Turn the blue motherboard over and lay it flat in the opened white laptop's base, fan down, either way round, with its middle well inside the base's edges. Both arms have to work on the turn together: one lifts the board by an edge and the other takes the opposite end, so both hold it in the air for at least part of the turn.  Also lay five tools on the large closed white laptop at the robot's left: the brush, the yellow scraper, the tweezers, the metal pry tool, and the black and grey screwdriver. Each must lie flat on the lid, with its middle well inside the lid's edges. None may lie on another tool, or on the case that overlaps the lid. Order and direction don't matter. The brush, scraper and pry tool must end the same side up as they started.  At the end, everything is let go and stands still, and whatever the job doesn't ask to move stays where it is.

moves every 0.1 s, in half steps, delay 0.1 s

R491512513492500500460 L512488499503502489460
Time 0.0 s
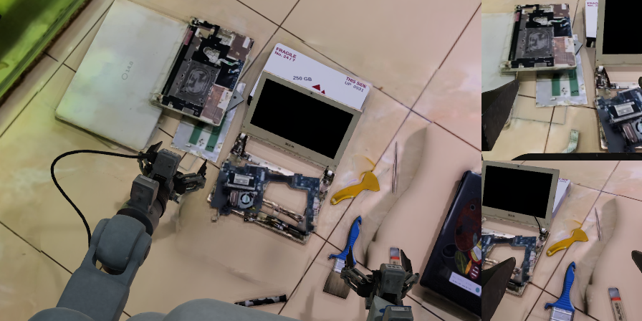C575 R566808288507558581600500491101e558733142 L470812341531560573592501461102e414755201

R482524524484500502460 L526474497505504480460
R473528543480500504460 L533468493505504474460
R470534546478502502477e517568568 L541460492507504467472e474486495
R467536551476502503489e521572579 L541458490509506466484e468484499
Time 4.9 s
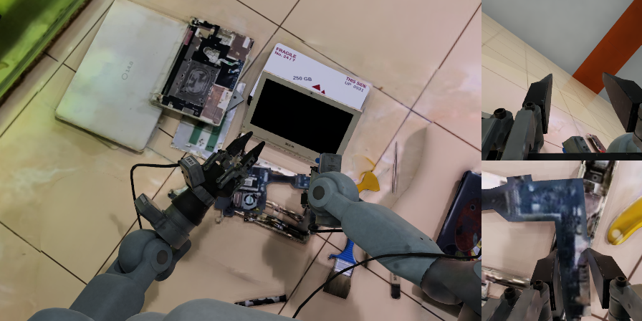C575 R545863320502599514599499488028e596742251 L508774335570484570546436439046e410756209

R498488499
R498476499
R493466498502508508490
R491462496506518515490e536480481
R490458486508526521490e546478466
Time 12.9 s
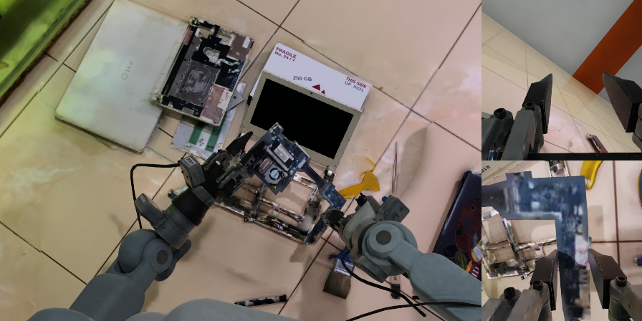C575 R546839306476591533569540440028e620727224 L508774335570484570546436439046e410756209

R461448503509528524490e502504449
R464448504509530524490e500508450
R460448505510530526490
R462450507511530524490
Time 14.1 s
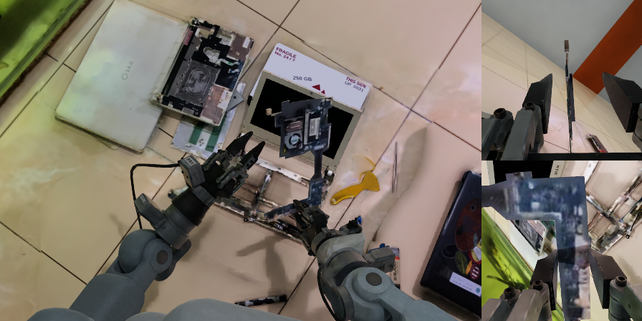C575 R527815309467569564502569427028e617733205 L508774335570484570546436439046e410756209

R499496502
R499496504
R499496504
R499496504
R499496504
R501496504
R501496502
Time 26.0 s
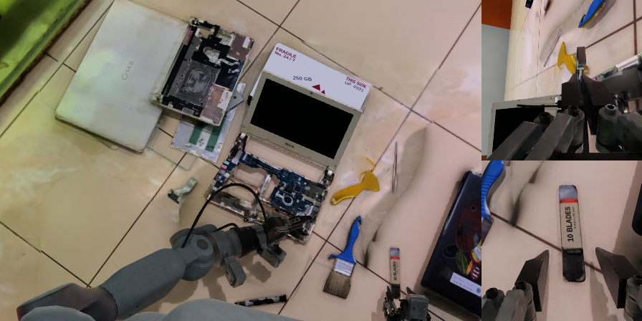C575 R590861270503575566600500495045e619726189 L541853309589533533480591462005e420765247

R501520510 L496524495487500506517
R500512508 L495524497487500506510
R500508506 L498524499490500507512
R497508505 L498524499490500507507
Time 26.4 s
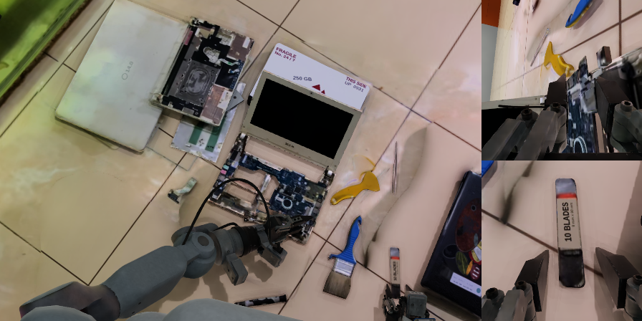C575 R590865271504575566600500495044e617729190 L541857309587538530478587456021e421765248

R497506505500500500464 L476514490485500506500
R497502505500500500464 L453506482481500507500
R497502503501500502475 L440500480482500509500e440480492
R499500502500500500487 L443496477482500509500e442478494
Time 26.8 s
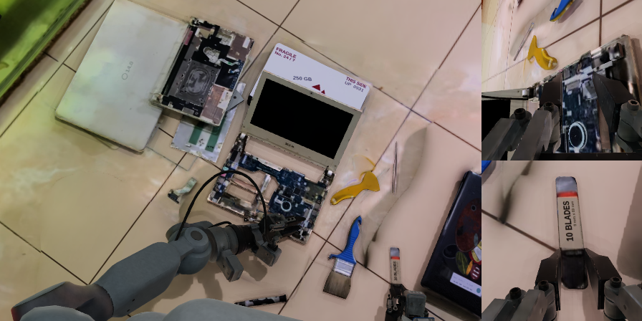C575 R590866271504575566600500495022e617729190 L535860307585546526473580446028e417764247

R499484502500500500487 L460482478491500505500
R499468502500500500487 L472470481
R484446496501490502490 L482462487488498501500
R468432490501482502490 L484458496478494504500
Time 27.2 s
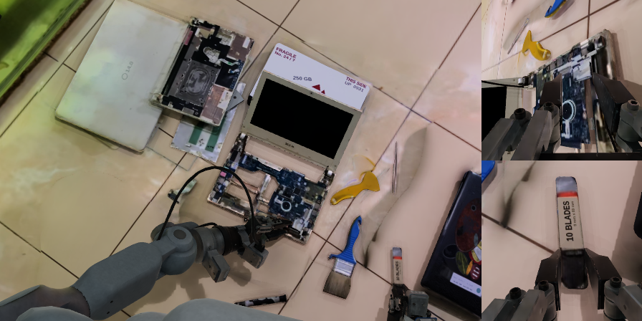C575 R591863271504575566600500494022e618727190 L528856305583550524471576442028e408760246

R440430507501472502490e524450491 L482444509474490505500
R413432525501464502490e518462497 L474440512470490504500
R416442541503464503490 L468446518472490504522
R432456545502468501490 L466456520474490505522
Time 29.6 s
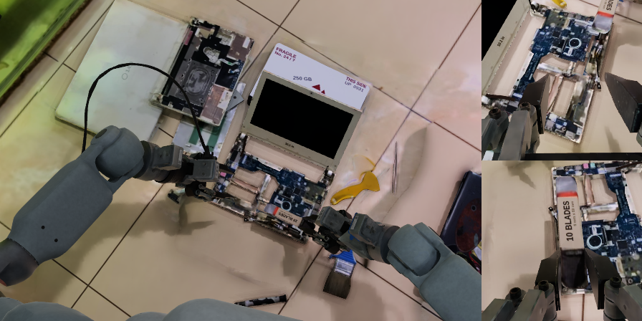C575 R532837305439574529544501590022e618732219 L495829323570571495491502400050e392748257

R456498542499472498490 L498502494
R458492543502476499490 L498502494
R470496540502480499490 L498502494
R476504532499482498490 L498502494
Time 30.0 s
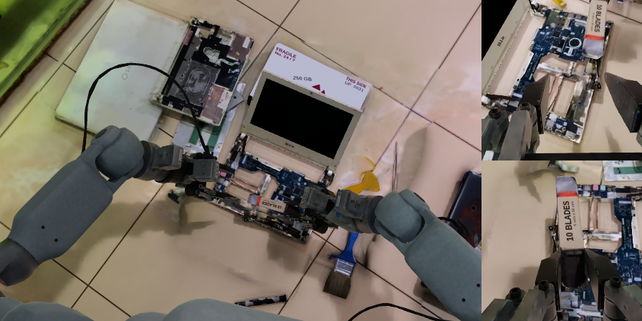C575 R524837312435574518528500596022e613736231 L495829324570571495492502400050e392748257

R472498533500484500490e469516544 L498502494
R481498528502486499490e474514534 L499502496
R484498523500490500490 L499502496
R491496519
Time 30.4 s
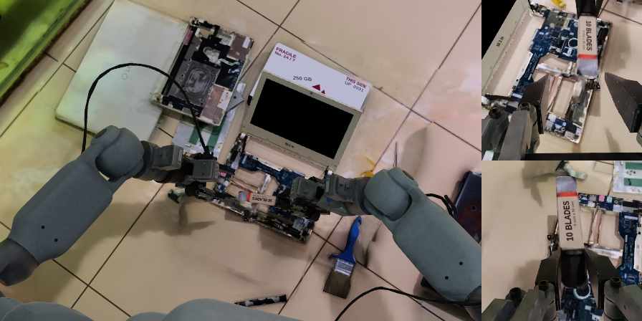C575 R518837316434574511517501599022e607738239 L495829323571571495491501400050e392748257

R494498514502494499490
R493502510502492499490
R490500515500492500490
R490500515500494500490
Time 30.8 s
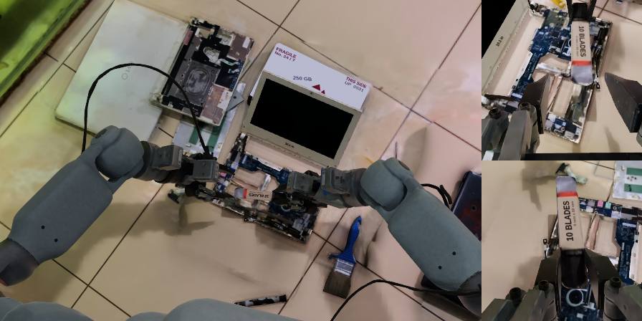C575 R517837319433574508513500599022e605739243 L495829323570571495491501400050e392748257

R492500517500494500490
R495500510
R498498509
hold
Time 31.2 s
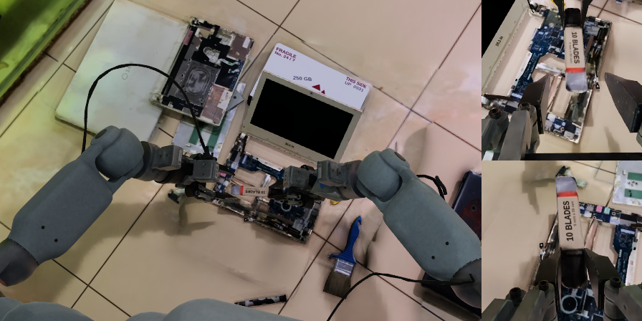C575 R515838321433574506510501600022e603739246 L495829323571571495491501400050e392748257

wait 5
L520522498498502501500
L541544497
L537540498496502501500
L521528502
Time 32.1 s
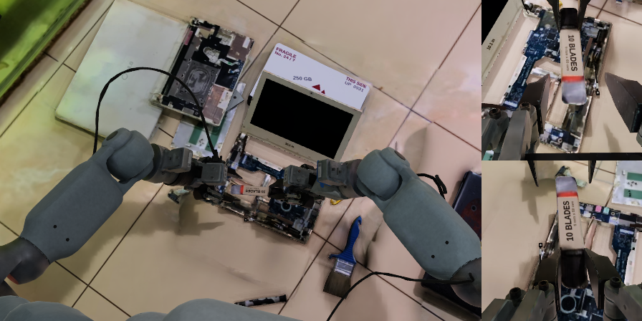C575 R515838321433574506509501600022e603739246 L500834321570571492490499401050e396751259

L517520508
L514512504502498499460
L504504505502498499460
L497502505502500499468
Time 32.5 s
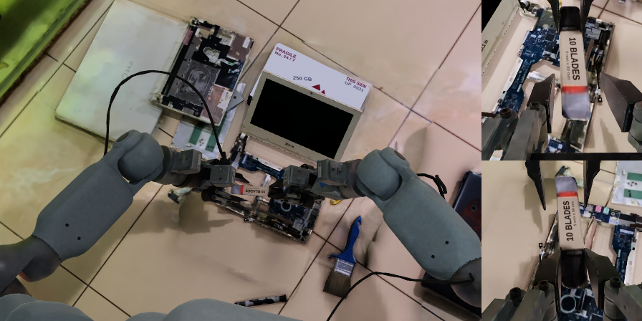C575 R515838321433574506509501600022e603739246 L503837322570571492490499400032e399753260

L499502502500500500487
L498502501500500500487
L498502501501500502487
R502500501502500499522
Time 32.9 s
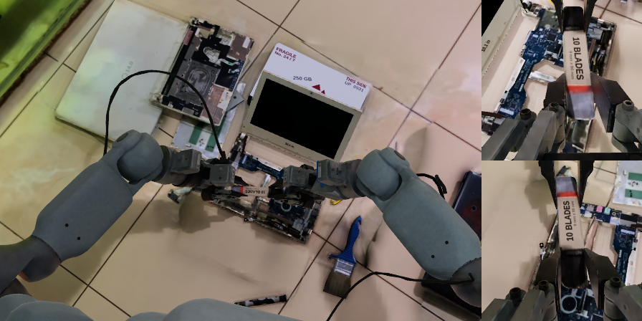C575 R515838321433574505509501600022e603739246 L503837322570571493490499400023e399753260

R502498501502500499522
R514486498500500500518 L492494502
R522474496498500501506 L487486504
R526478488498510499500 L475484515500488500490
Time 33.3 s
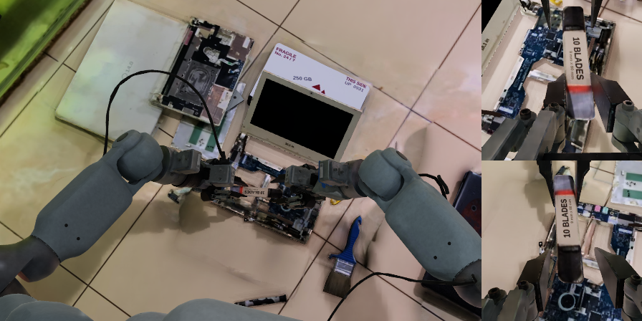C575 R517836321433574506509500600043e604738245 L503837322570571492490499400023e399752259

R521488479497520497500 L467488524499478498490
R519500463493530498500 L454494530500470500490
R519502459493534498500 L448496536500464500490
R523504456493536498527 L446496538500462500490
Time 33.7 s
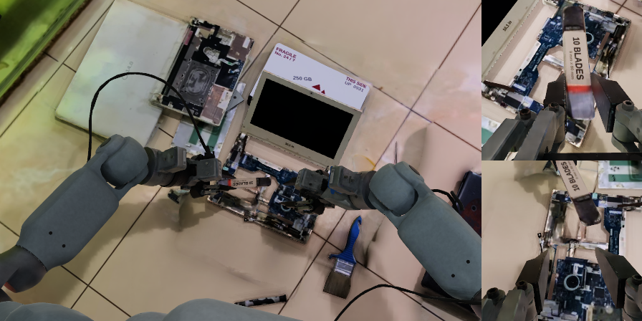C575 R523834319437576516527502596044e610736236 L495835327570571504507498400023e394751254

R523504456493536498527 L446498536500462500490
R521504457493536498519 L446498538502462499490
R521504458493536498505 L446498536500462500490
R521504458491536498500 L446500536500462500490
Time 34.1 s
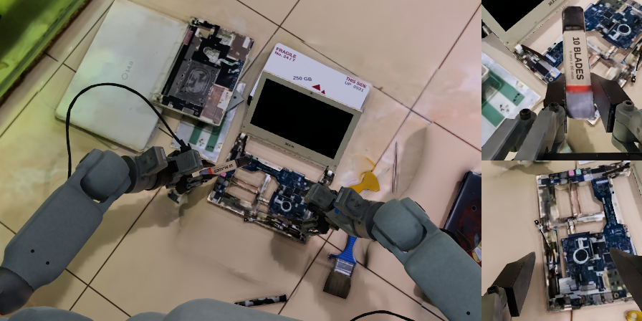C575 R529836312446579529552504585070e614736222 L484835335566571523534498406023e391750244

R523506458491536498500 L450500537500462500490
R524506460493536498500 L448502536500460500490
R523508458493536498500 L448500538502460499490
R523508458493536498500 L448502538500462500490
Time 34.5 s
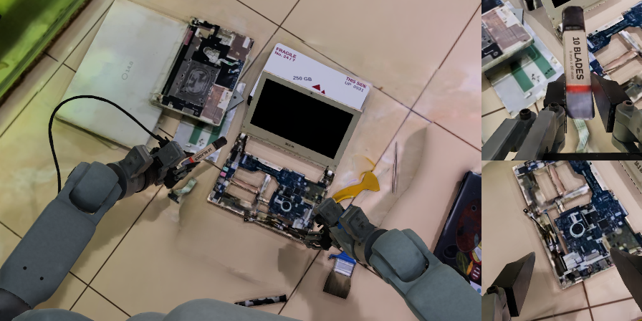C575 R536837306457582539574507567070e615736210 L473836342557572540558499419023e393751235

R524510460493536498500 L448504538500462500490
R524510460493536498500 L447502540502462499490
R524510460493536498500 L448506536499462498490
R524510460493536498500e494498466 L446506536499460498490
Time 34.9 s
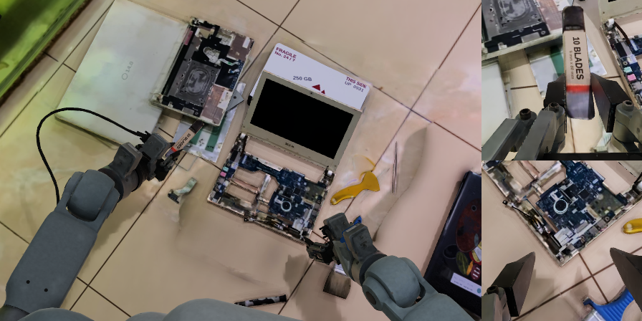C575 R542839299471585545589506545070e613737199 L463837350544572554578499437023e399755228

R522510460491536498500e497498474 L444508537500460500490
R524512462493534498500 L443514535500462500490
R522512462493536498500 L444514537500462500490
R522514462493538498500 L445516539500460500490
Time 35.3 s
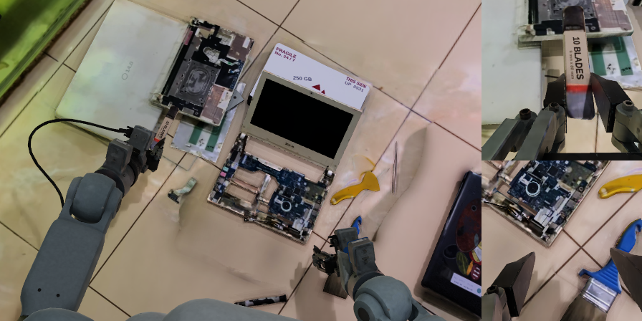C575 R548841293484587547597506523070e612737194 L453839356530572562591499458023e406759224

R521512465493538498500 L446514538500460500490e543520511
R522516462493536498500e484510480 L448520536500460500490e538516518
R520514467496532499500e486508487 L456522534500466500490
R512512476496520499500 L475518522499478498490
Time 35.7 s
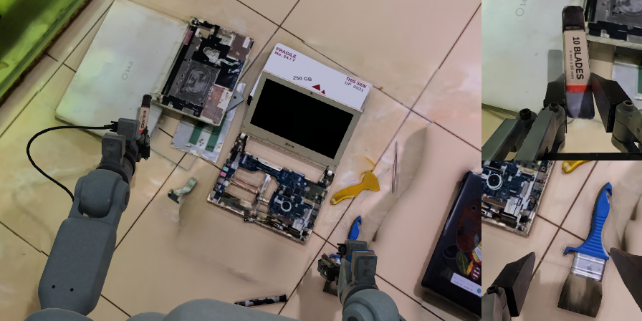C575 R555844286501589545600503492070e607740187 L441843363510572569599499487023e416763226

R505512480496518499500 L476516517500480500490
R511512487498518499500 L476518517500480500490e507504519
R508514483496516499500 L485520515499482498490e498502521
R510512485496514499500 L483516513501488502490
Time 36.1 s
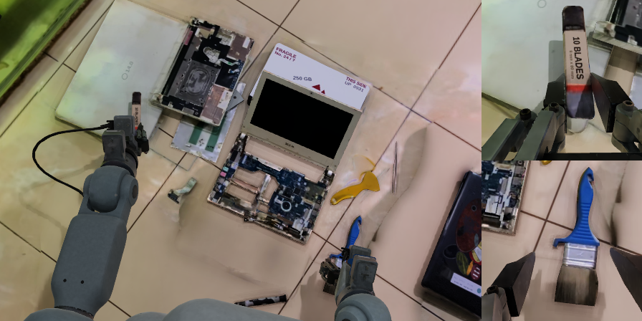C575 R557846283508590542598501479070e603742185 L436846366500572569600498502023e422765228

R505508488498512501500 L488512510501490502490
R504506491498508501500 L493508506500492500490
R502508491498506501500 L495508506500492500490e487498514
R502510493498508501500 L493510506500490500490e484496515
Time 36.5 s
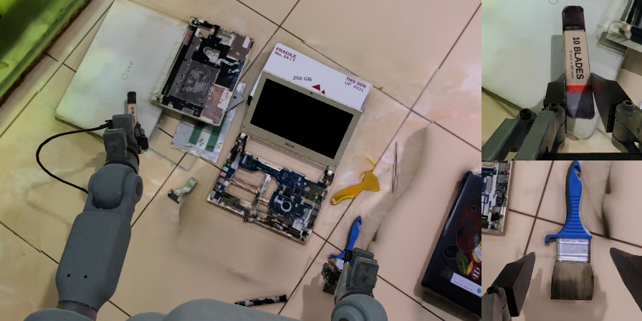C575 R559848281511591540596501472070e601744184 L435849368495573569600498508023e422766231

R502514491498510501500 L495514506501492502490
R500512494498508501500 L497514505500492500490
R500508494 L499508502
R501504496 L499502502e493498506
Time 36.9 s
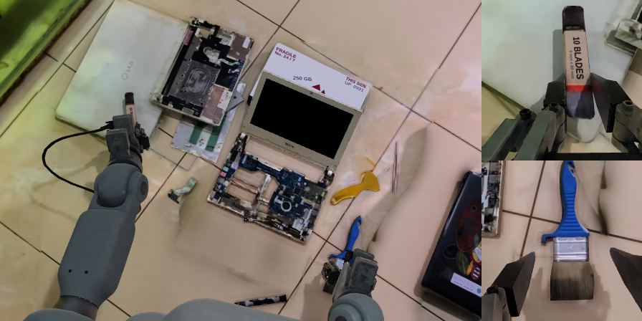C575 R559849281513591539595500468070e599745184 L434851368492573568599499513023e422766233

R499502496 L497498503e491498505
R499502496 L497498505
L497498505
L497498505
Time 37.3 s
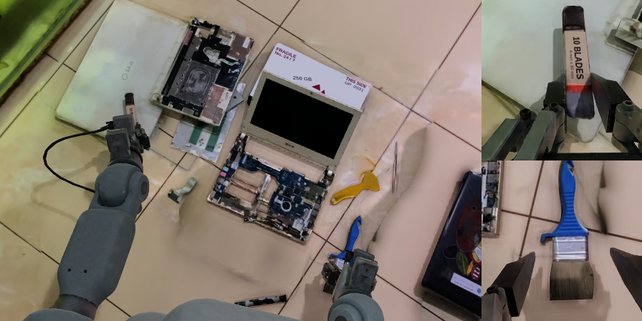C575 R559849280513591538594500467070e599746184 L434851368492573568599498514023e421765233

L497498503
L497498503
L497498503
L497498503
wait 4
R501524502 L498526501
R501546504 L498550499502500501490
R503558503 L500548494
R504558505 L505534490
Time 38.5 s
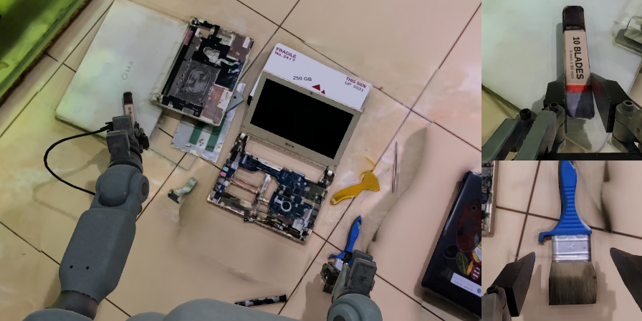C575 R559855281513591539594501467070e598747185 L432856369490572569599499515023e421766235

R504546507 L506512500e486496510
R504536507 L508508500e482496511
R504522505 L502502499500502500515
R501514504 L504500499500502500515
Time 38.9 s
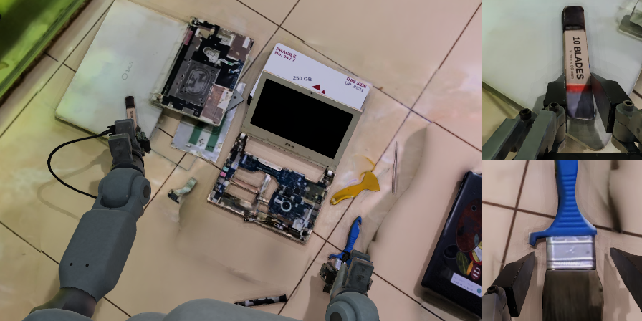C575 R560864281513591538594500467070e595750187 L433859369491572569599499515023e420765237

R499508504e487508499 L504488499500500500513
R497506505e489508499 L506478498
R498506501499500498463 L509470495499510498500
R498504499499500498463 L510468491500520500500e451482489
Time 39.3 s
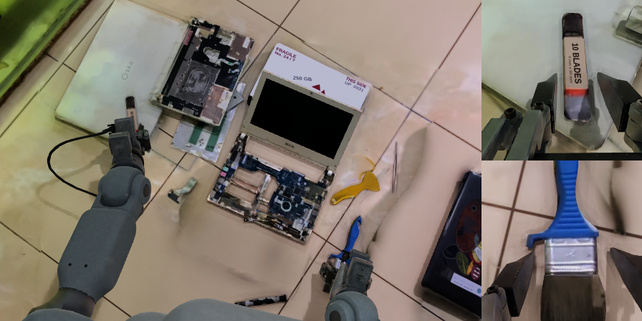C575 R560865282513591539594500467070e594751187 L433857369491572569599499515037e419765237

R496502501500500500473 L518464484500526500500e438476487
R498500501500500500485 L537464477498532501500
R498484501500500500485 L544466473498534501509
R498468501500500500485 L544468471500532500509
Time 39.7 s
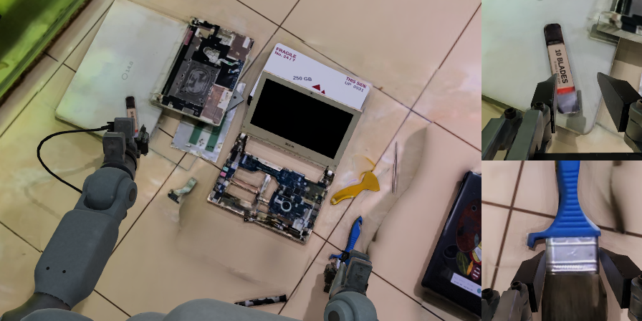C575 R560865282514591538594500467049e594751187 L437849366504572569600499495038e407760234

R493460506502488499490 L545474468500532500506
R488460510502476501490 L547478468498534501500
R480460518502466501490 L545478468499534502500
R475456528502460501490 L545478468501532502500
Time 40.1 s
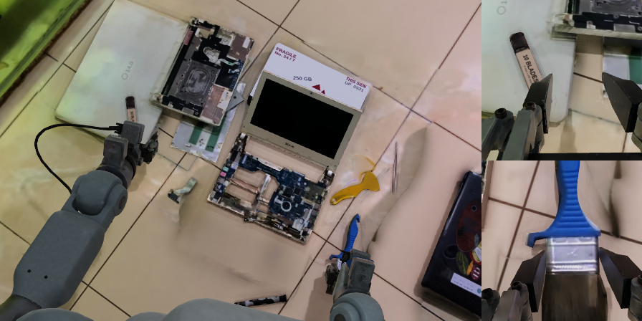C575 R559859282509591539597500477049e598747187 L445844361519573566596500472045e397755234

R466460535502460501490 L548482465498532501500
R466464535502460501490 L548482465498534501500
R462468536502460501490 L544482466500534500500
R465472537504460501490 L547482468500532500500
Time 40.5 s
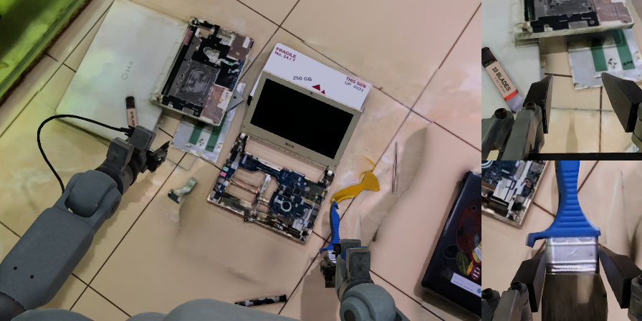C575 R553852288497591541600501505049e606743193 L454840355533573560587500451045e390749236

R463474538502458501490e537476564 L547482468498532501500
R464476535502458499490e537474572 L549480469500532500500e470470532
R468476542504460499490 L546482470501532502500
R464482535502460499490 L548486465498534501500
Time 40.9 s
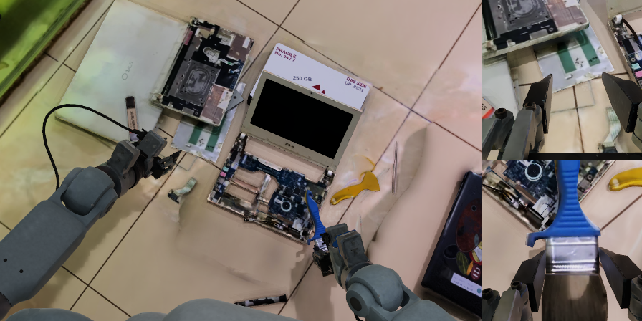C575 R547848294485590540595502530049e612739202 L461837350544573552576501435045e384744240

R469484536502460499490 L549484467500534500500
R467484539502460499490e518476578 L546484470501532502500
R465484539502460499490e516474585 L549484467498532501500
R468484540504460499490 L547484470498532501500
